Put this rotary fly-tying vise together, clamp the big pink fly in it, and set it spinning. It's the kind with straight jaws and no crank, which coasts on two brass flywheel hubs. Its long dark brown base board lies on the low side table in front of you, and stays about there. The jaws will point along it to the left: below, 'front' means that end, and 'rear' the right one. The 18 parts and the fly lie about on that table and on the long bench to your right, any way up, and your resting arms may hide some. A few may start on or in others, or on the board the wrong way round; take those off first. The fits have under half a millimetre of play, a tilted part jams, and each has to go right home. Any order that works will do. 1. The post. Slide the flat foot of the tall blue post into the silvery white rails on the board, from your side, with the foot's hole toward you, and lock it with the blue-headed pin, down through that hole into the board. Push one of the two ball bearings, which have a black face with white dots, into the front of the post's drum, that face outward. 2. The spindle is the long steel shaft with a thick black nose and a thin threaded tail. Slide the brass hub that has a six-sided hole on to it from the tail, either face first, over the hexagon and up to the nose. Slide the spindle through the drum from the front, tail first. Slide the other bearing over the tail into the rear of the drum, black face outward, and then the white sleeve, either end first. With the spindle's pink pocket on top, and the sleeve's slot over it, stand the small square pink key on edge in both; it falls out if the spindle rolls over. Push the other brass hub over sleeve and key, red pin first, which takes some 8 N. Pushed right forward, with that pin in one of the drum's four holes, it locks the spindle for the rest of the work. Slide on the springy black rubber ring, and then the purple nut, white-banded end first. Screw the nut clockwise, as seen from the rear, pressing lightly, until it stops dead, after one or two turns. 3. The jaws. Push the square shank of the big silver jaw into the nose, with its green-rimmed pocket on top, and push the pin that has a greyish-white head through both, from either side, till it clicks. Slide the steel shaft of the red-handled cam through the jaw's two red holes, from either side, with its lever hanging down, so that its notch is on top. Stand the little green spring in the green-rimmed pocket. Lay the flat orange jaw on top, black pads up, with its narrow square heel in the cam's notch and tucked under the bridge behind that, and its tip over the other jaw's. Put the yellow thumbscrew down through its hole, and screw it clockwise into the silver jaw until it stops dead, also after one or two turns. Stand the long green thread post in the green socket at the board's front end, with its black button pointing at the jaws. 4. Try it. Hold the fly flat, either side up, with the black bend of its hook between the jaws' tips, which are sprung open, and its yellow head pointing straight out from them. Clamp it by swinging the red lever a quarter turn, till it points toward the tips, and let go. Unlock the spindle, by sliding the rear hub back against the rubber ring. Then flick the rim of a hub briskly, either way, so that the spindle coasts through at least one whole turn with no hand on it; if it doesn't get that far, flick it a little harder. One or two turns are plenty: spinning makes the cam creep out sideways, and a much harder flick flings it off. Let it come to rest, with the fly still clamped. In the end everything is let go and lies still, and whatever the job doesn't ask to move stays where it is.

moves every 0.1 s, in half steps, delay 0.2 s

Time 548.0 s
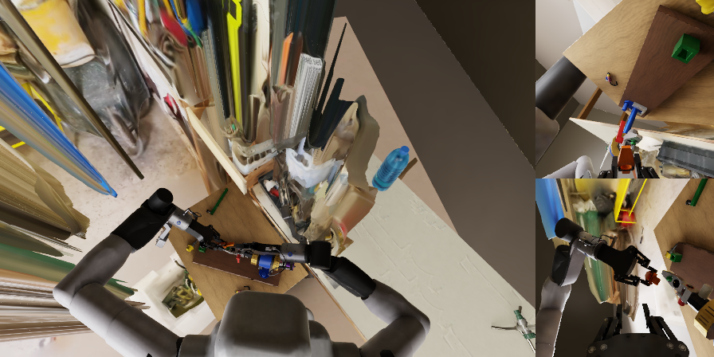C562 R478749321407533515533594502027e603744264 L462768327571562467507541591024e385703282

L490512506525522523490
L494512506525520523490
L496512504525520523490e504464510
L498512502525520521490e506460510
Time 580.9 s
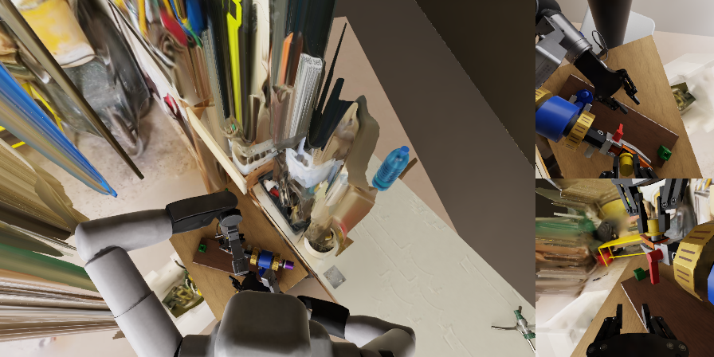C562 R469793309415513551552533579028e596754253 L471771325497599487404494474020e410667300

L498500504500536494490
L498500504500534496490
L500500504500534496490
L500500504500536494490
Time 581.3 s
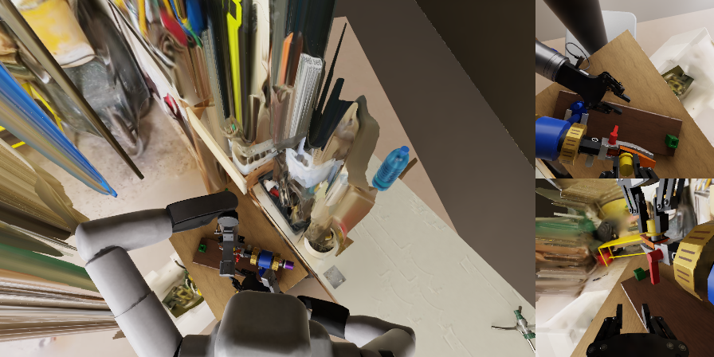C562 R469793309415513551552533579028e596754253 L471771325497599487400497502020e409668301

L500500504500536494490
L500500504498536494490
L500500504498536496490
L500500504500534496490
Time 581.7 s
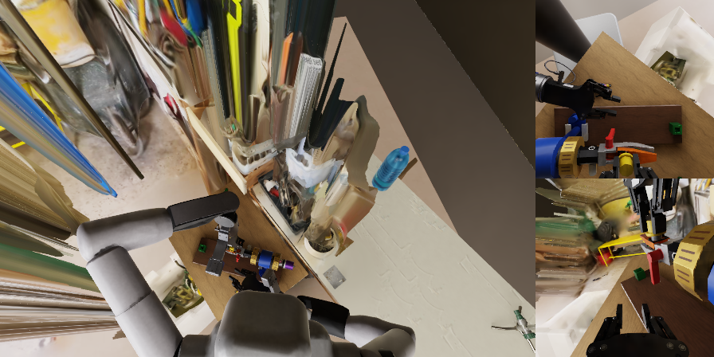C562 R469793309415513551552533579028e596754253 L470771326497599487404501529020e409669301

L500500504500536494490
L502500504500520496490
L502500504
hold
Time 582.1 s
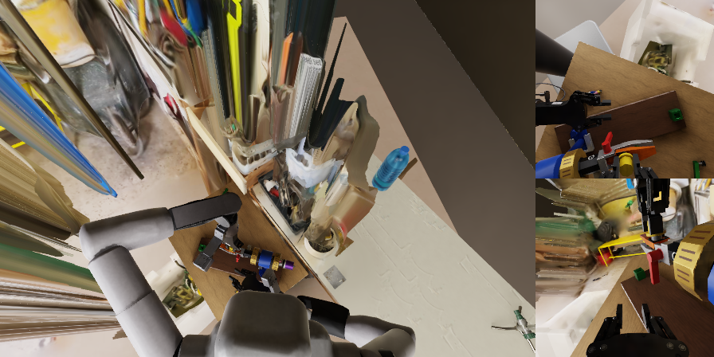C562 R469793309415513551552533579028e596754253 L470771326497599487415504552020e409672302

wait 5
L502500502500498498516
L502500502500500498516
L500500502500500500513
hold
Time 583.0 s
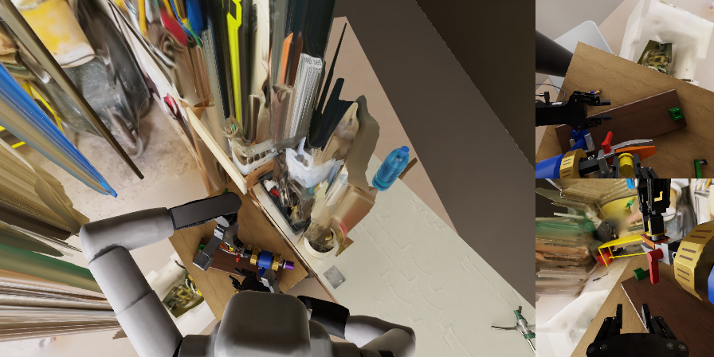C562 R469793309415513551552533579028e596754253 L470771326497599487415504552026e408673302

hold
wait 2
L500498504
L500498508
L500498506502462504500
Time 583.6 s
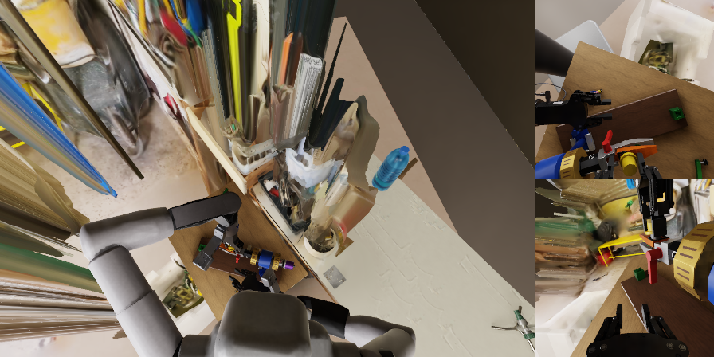C562 R469793309415513551552533579028e596754253 L470771326497599487415505552034e409673302

L502498502503422510500
L494498502505410514500
L494498502505412514500
L496498500503412514500
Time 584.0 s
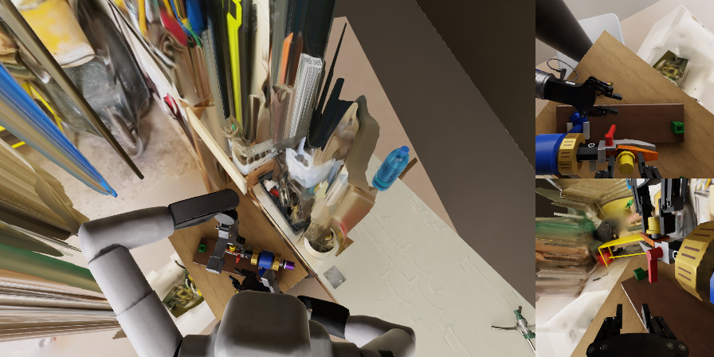C562 R469793309415513551552533579028e596754253 L471771327498599487401500517034e410669302

L498498500503412512500
L500498498503412512500e490504497
L500498498503410512500e488510497
L504500498503410510500
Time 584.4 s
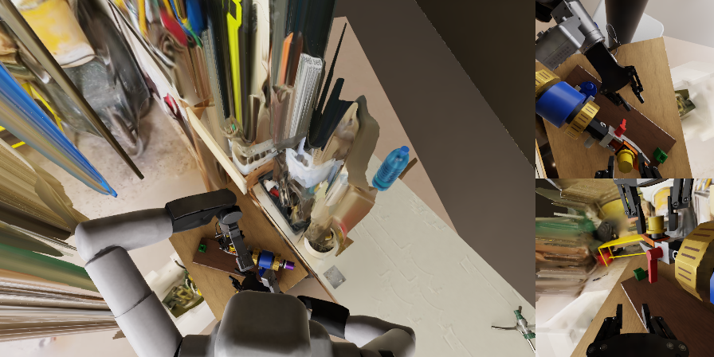C562 R469793309415513551552533579028e596754253 L470771327497599487413491451034e410666300

L504500498503412510500
L502500498503412510500
L502498500503412510500
L502500498503410512500
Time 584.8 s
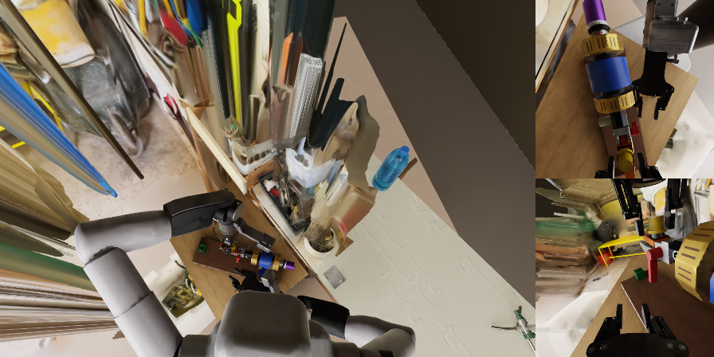C562 R469793309415513551552533579028e596754253 L470771327497599487465487407034e409668300

L504500498503412512500
L506500498503412510500
L494498506505400516500e558412497
L486496507505420516500e550424495
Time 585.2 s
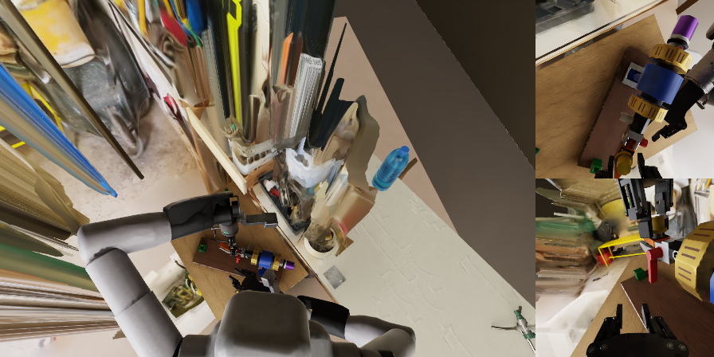C562 R469793309415513551552533579028e596754253 L472771326499599486523487404034e407673301

L480494507503438516500e538440494
L476494507503458514500e526460495
L482496509504482510500e514478497
L494498508
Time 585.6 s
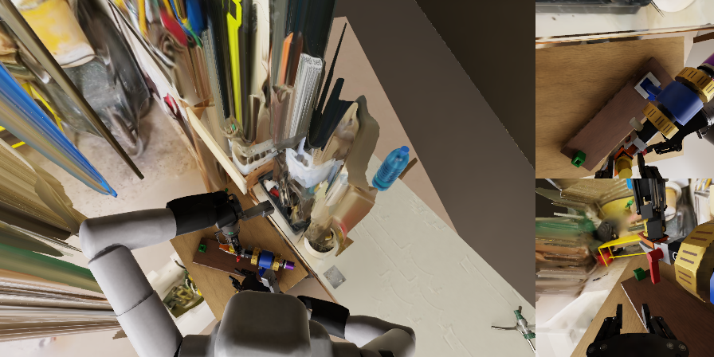C562 R469793309415513551552533579028e596754253 L472771326500599486555488417034e412665301

hold
hold
hold
L504496502498496500500
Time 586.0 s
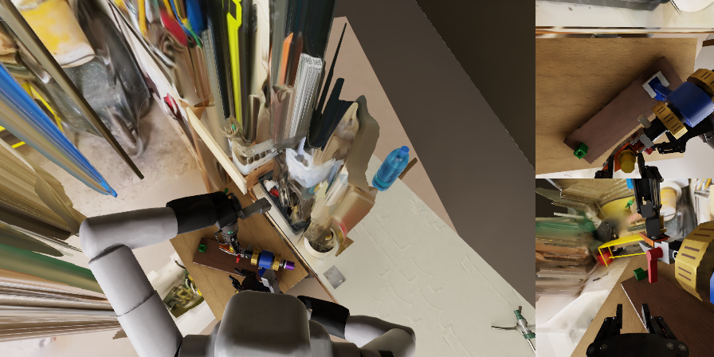C562 R469793309415513551552533579028e596754253 L470771327497599487559491420034e414663301

L506492502496490502500
L502494504498494502487
L500498504500500502487
L500500502500500500491e506494500
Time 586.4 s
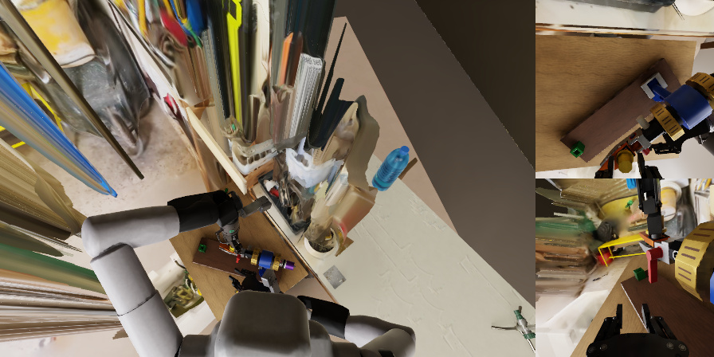C562 R469793309415513551552533579028e596754253 L471770327497599485562490422032e416662301

hold
hold
hold
hold
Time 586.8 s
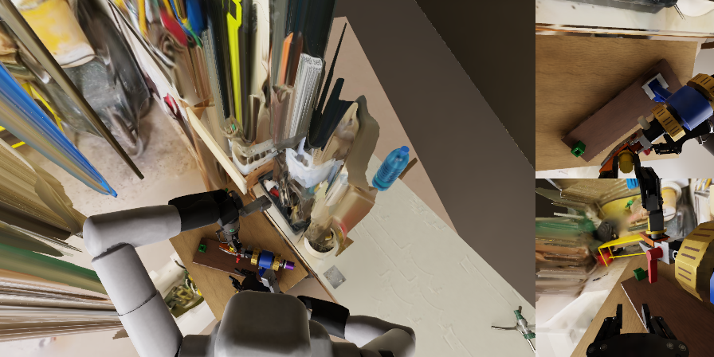C562 R469793309415513551552533579028e596754253 L471770327497599485562490422021e417661301

L500500500500500500479
L500500500500500500479
L500500500500500500483
L500500500500500500483
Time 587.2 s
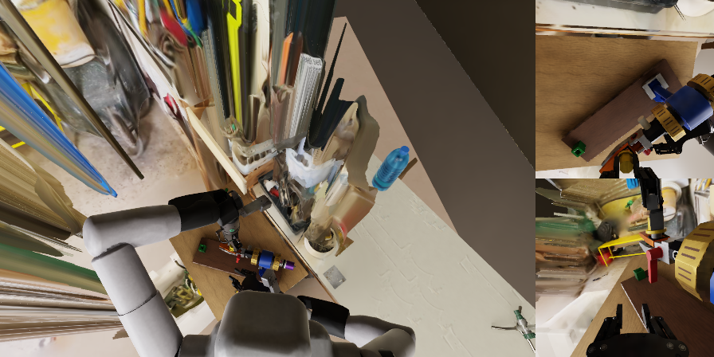C562 R469793309415513551552533579028e596754253 L471770327497599485562490422018e416661301

L500500500500500500483
L500500500500516498490
L500500500498532496490
L500500496498538494490
L502502496498536492490e486514499
L500500496498536492490
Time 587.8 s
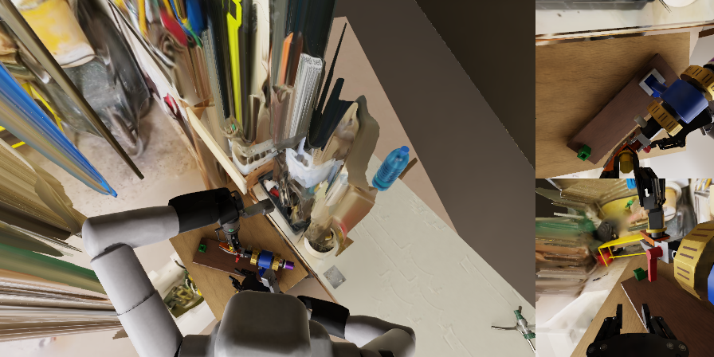C562 R469793309415513551552533579028e596754253 L471770327496599486548489413019e414665302

L498500498498538494490
L498500498498538496490e516470493
L498500498500538496490e518472495
L496500498500538496490
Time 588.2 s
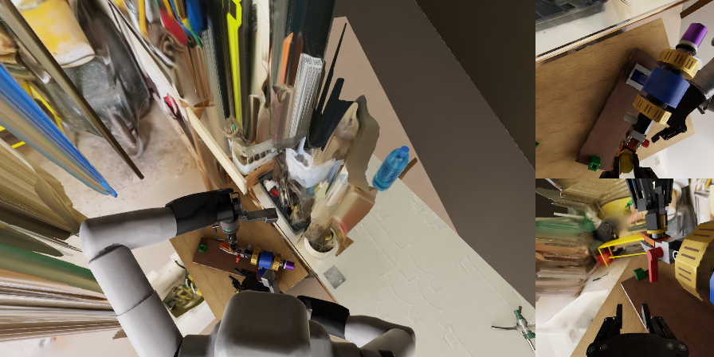C562 R469793309415513551552533579028e596754253 L471770327497599485522486403019e413665301

L496500498498538494490
L496500498498538494490
L496500500500536496490e484518501
L498500500500538496490e476526501
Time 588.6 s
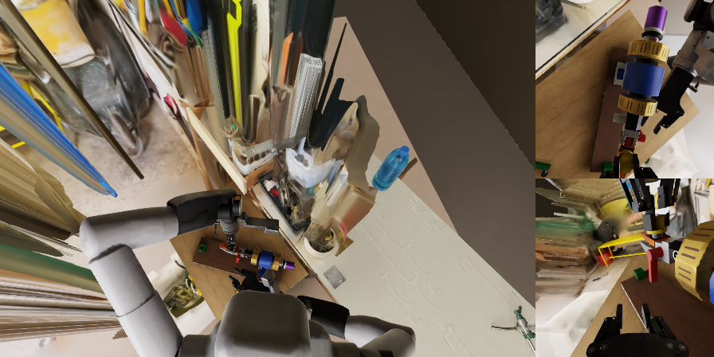C562 R469793309415513551552533579028e596754253 L471770327497599485493485401019e415661300

L502504498498536492490
L500502498498536492490
L498502500498536494490
L498500500500536494490e486516501
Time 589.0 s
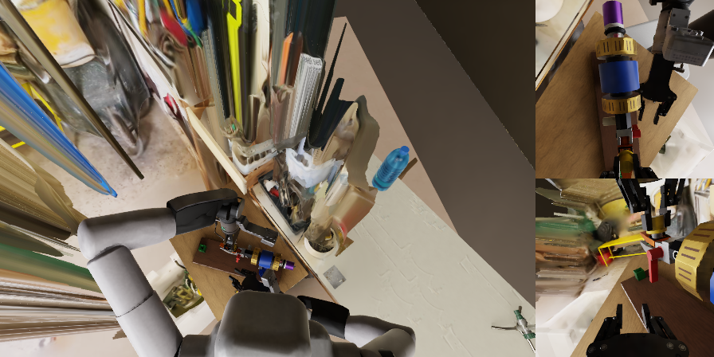C562 R469793309415513551552533579028e596754253 L471770327497599485464485408019e413663300

L498500500500538494490e484520501
L502502498498538494490
L500502500498536494490
L500502502498536494490
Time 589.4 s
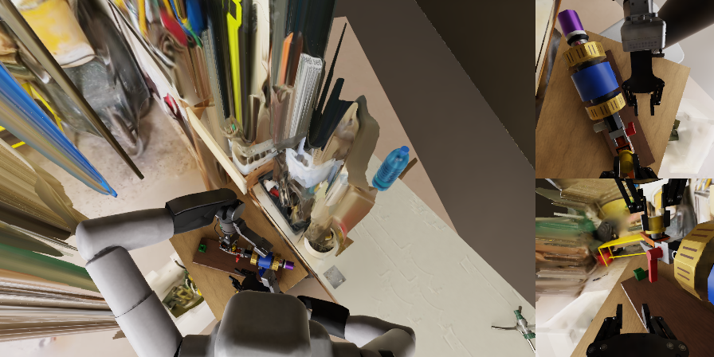C562 R469793309415513551552533579028e596754253 L471770327496599485439486422018e411665300

L500502500498536494490
L498502500500538494490
L498502500500538494490
L498502500498536494490
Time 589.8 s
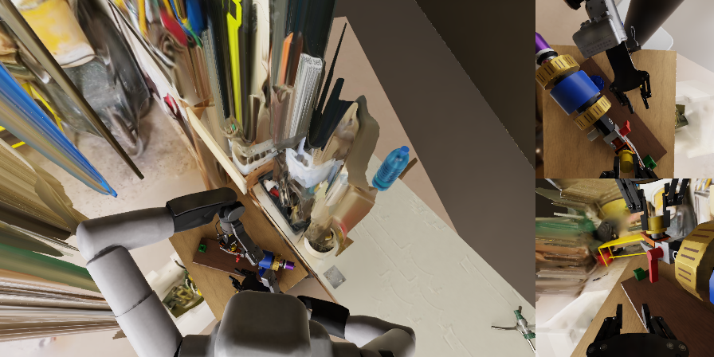C562 R469793309415513551552533579028e596754253 L471770327497599485419489442018e411665301

L498502502498536494490
L500500502498536494490
L500500502500536494490
L500502502500538494490
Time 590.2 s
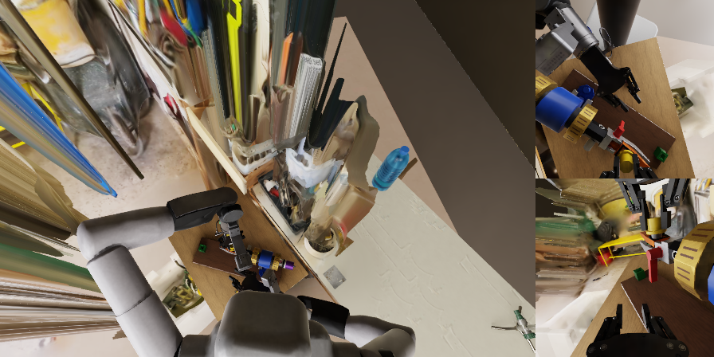C562 R469793309415513551552533579028e596754253 L470770327496599485406492467018e411666301

L500502500498538494490
L500502502498536494490
L502502502500538494490
L502502502500538494490
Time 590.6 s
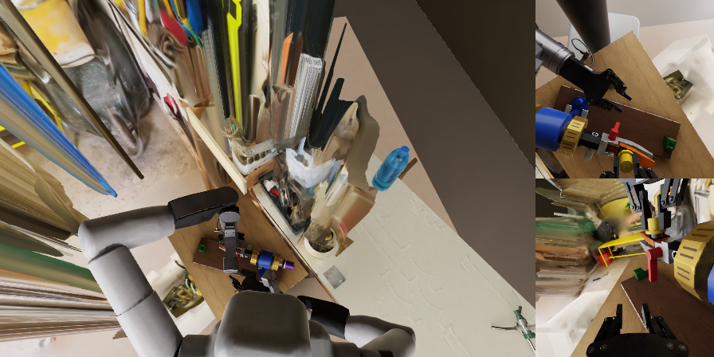C562 R469793309415513551552533579028e596754253 L470770327496599485400496495018e411667302

L500500502498538494490
L500500502498536494490
L502502502500536494490
L502502502500538492490
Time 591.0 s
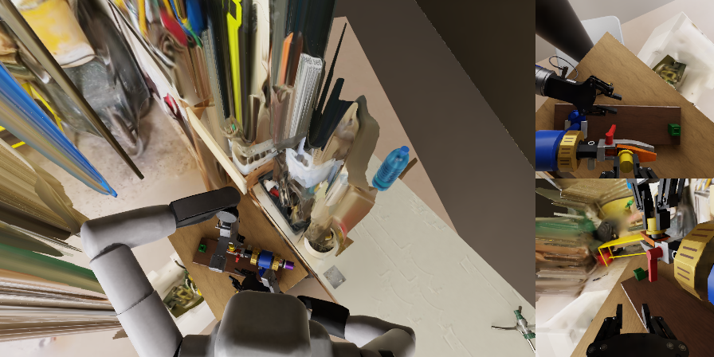C562 R469793309415513551552533579028e596754253 L470770327496599485403500524018e411669302

L500500502498536492490
L500500502498520496490
hold
hold
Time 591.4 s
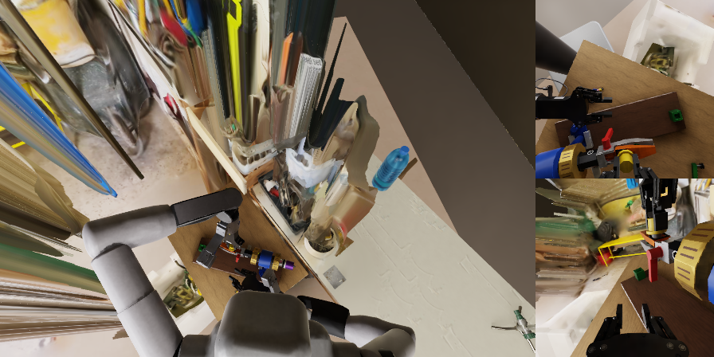C562 R469793309415513551552533579028e596754253 L470771327496599485412504548018e410672303

hold
L500500502502498498516
L500500500502498500516
L502500500500500500513
L504500496
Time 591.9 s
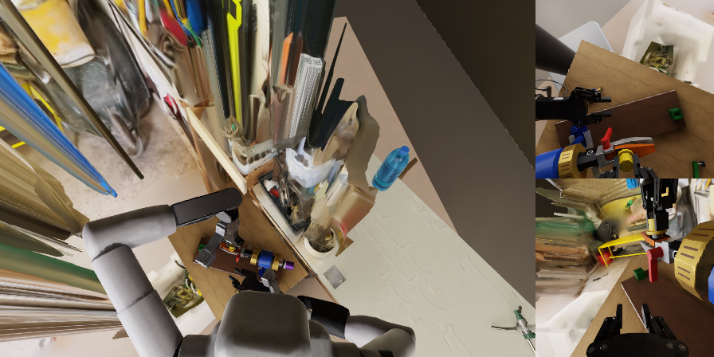C562 R469793309415513551552533579028e596754253 L470771328496599486413504549025e410672303

L502500496
L502500496
L502500496
L504500496500454506500
L504500496503410512500
L492500500503400518500
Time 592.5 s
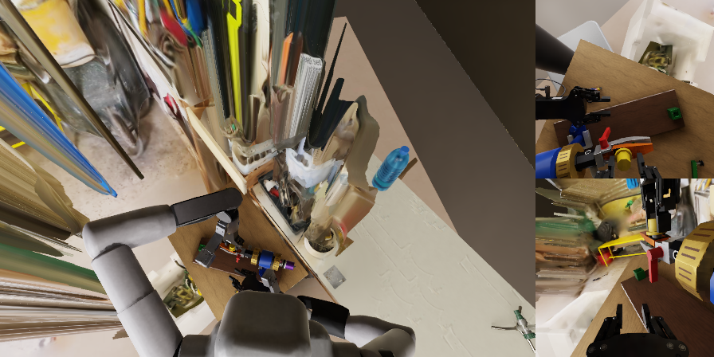C562 R469793309415513551552533579028e596754253 L471771328497599485410504543033e410672303

L492500500503398518500
L494500500503398518500
L498498496503400518500
L498498496503398518500e488508497
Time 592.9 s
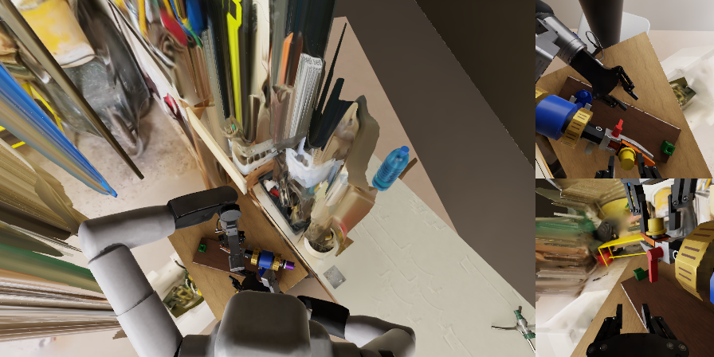C562 R469793309415513551552533579028e596754253 L471771328498599485405493469033e412666301

L498500496503398516500e486516499
L504500492503398512500
L502500496503398514500
L502500496503398516500
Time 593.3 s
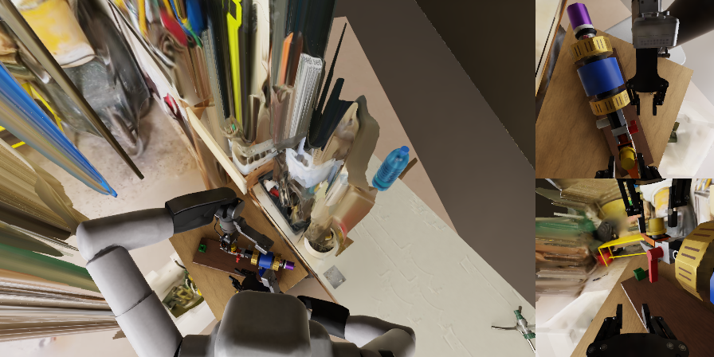C562 R469793309415513551552533579028e596754253 L470771328497599485455485412033e410667301

L502502496503398516500
L506502492500444506488
L498500496500476506488
L500500496498496502471e512484501
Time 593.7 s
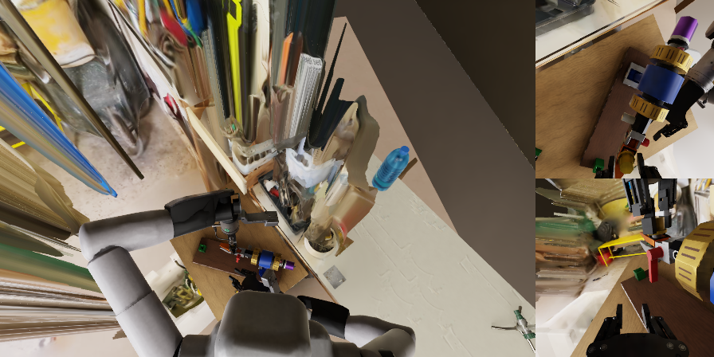C562 R469793309415513551552533579028e596754253 L471771327498599485521486403031e409671302

L500500498500500500478e510484499
L498498500500500500483
L500498500500500502483
L500500500500500502483
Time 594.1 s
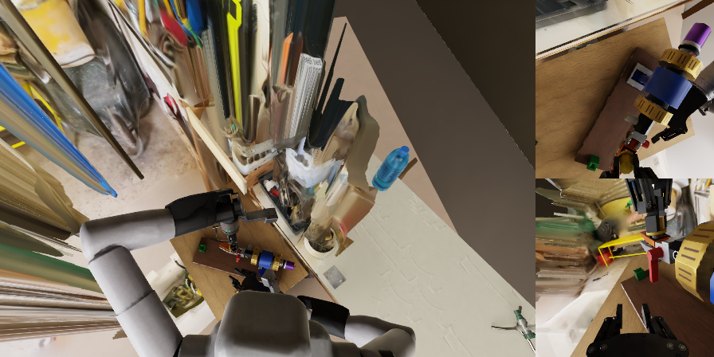C562 R469793309415513551552533579028e596754253 L471771327497599485527486405018e410670302

L500500500500516498490
L498500500500534494490
L498498498500540494490
L498498498498538496490
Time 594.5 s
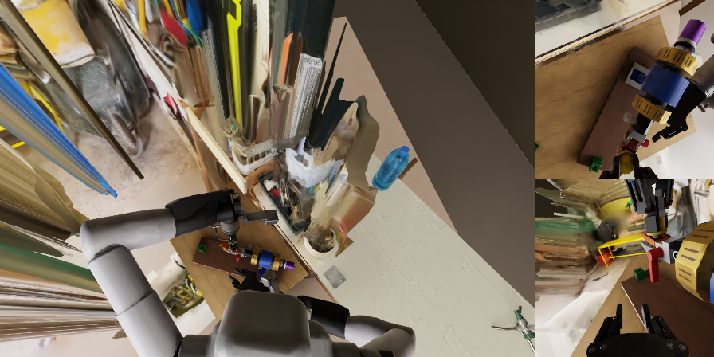C562 R469793309415513551552533579028e596754253 L471771327497599485519486403018e411668302

L498498498498538496490
L498500500500538496490
L498500500500538494490
L498500498498540494490e486516499
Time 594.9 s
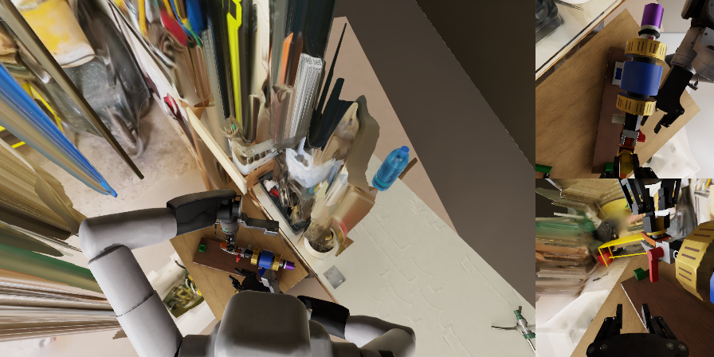C562 R469793309415513551552533579028e596754253 L471771327497599485490485402018e413663301

L498500498498540496490e482522501
L502500498498536494490
L500500500500536494490
L498500502500538494490
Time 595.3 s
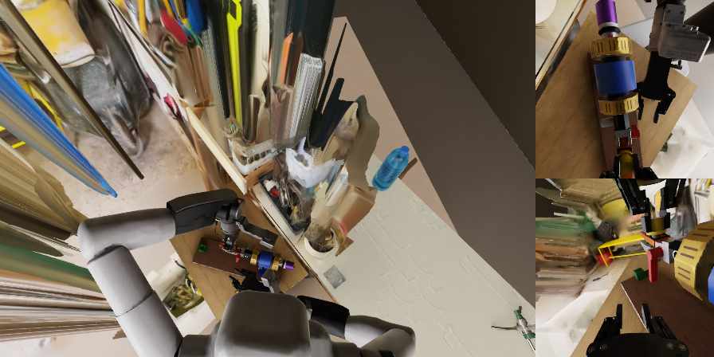C562 R469793309415513551552533579028e596754253 L471771327496599485460485409018e412665301

L498500500498538494490
L498500500498538494490e490512501
L498500500498538494490e488514501
L498500500498536492490
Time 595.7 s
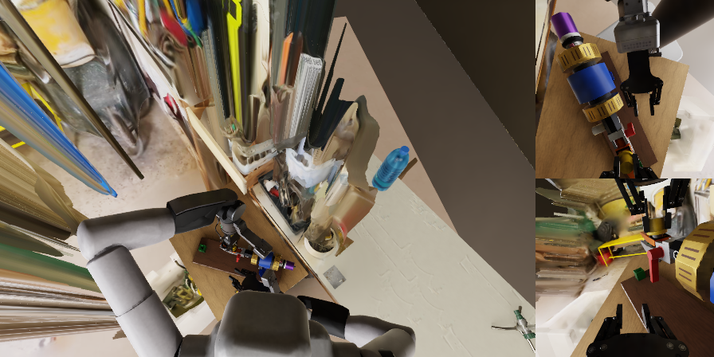C562 R469793309415513551552533579028e596754253 L471771327496599485435486425018e412665301

L498500502500536494490
L498500502500538494490
L498500500498538494490
L498500502498538494490
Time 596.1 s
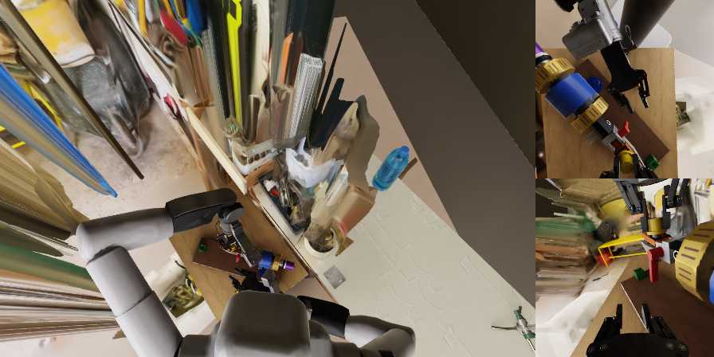C562 R469793309415513551552533579028e596754253 L471771327497599485416489446018e410666301

L498502502500538494490
L500502502500538494490
L500500500498536494490
L500500502498538494490
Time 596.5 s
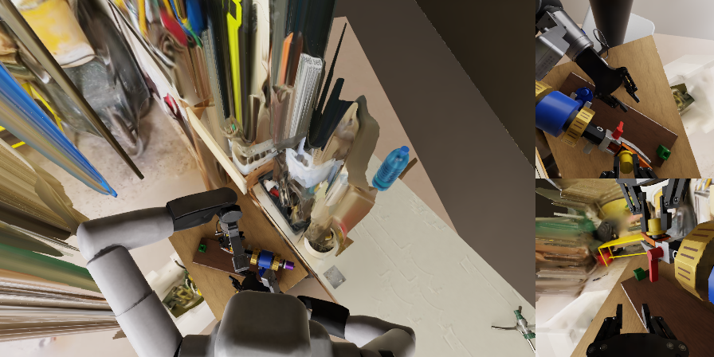C562 R469793309415513551552533579028e596754253 L471771327497599485404493473018e410667301

L500500502500538494490
L500502502500538494490
L500500502500538494490
L500500502498538494490
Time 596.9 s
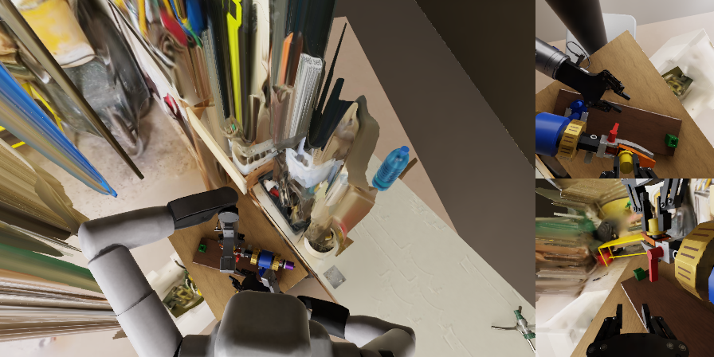C562 R469793309415513551552533579028e596754253 L471771327497599485400497502018e410669302

L500500502498538494490
L500502502500538494490
L502502502500538494490
L502500502500536494490
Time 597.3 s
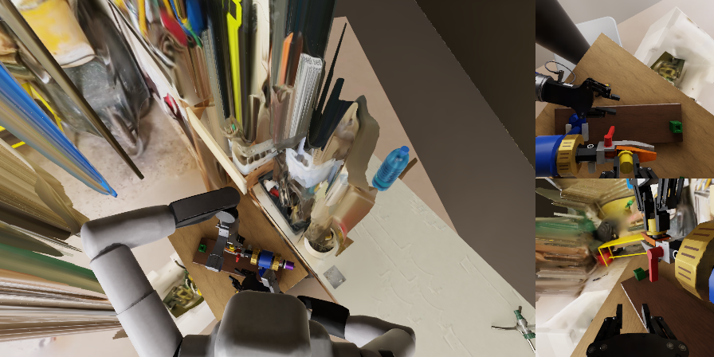C562 R469793309415513551552533579028e596754253 L470771327497599485405501531018e410671303

L502500502500520496490
hold
hold
hold
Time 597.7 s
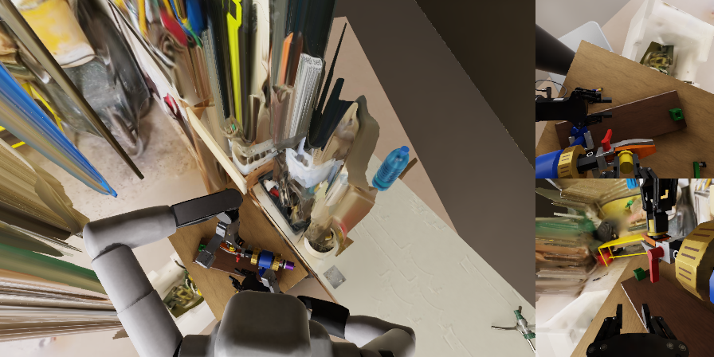C562 R469793309415513551552533579028e596754253 L471771327496599485413504549018e410673303

hold
L500500502500498500516
L500500502500498500516
L500500500500500500513
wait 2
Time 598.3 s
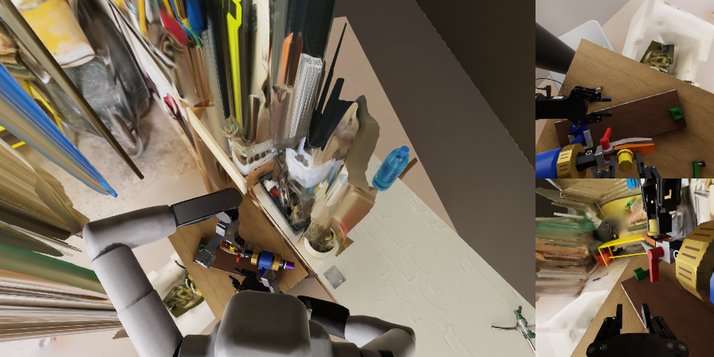C562 R469793309415513551552533579028e596754253 L471771328497599486413504549031e410673303

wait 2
L500500496500456506500
L500500498503410514500
L492498502503398520500
L492498500503400518500
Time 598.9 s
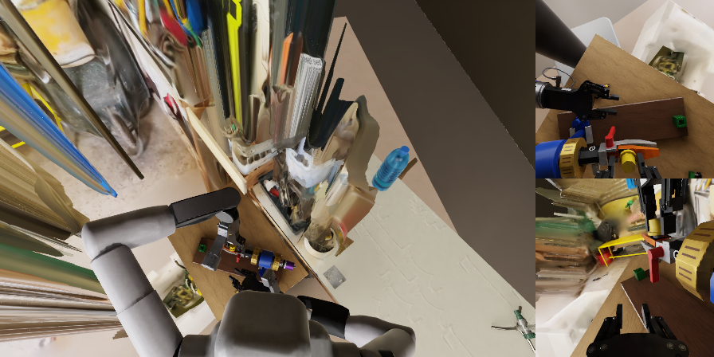C562 R469793309415513551552533579028e596754253 L472771327498599485404503527033e410671303

L494500500503398518500
L496500498503398518500
L496500498503398518500
L498500498503398516500
